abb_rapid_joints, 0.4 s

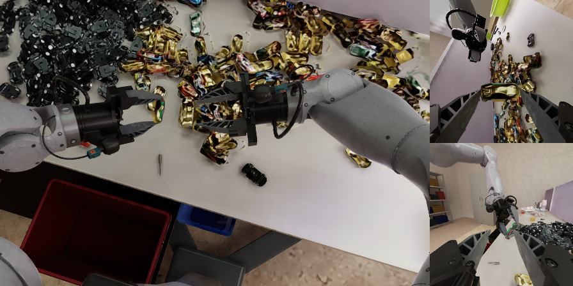R joints -13 -66 -33 -65 93 -37 68, 355 81 215, -36 93 -5, 93 36 -1, 41. L joints 142 22 -83 -117 9 -11 37, 353 182 171, 59 -72 -38, -45 10 -89, 67. Camera 117 -14 842, 29 8 -95, 28 -96 0
T_ROB_R: MoveAbsJ [-12.9,-65.8,-32.8,-64.6,93.2,-37.3,67.9], vmax, fine, tool0;
T_ROB_R: g_MoveTo 41.4;
T_ROB_L: MoveAbsJ [142.3,22.3,-83.0,-116.5,9.4,-11.3,36.6], vmax, fine, tool0;
T_ROB_L: g_MoveTo 66.8;

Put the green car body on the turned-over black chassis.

T_ROB_R: MoveAbsJ [-16.0,-68.7,-29.7,-61.6,92.9,-37.8,69.1], vmax, fine, tool0;
T_ROB_R: g_MoveTo 41.9;
T_ROB_L: MoveAbsJ [167.1,26.4,-103.4,-102.8,33.3,-11.3,64.0], vmax, fine, tool0;
T_ROB_L: g_MoveTo 56.1;
